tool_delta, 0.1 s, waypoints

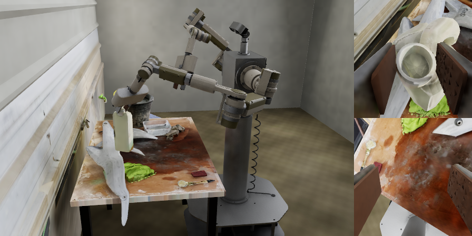R 11 434 1673, -27 89 -36, -58 15 80, 59. L -259 477 1430, -44 69 58, 79 0 61, 34. Camera 835, 0 34 94, 100 0 0

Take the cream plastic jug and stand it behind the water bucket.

R553501458507512484499 L536580451491500508466
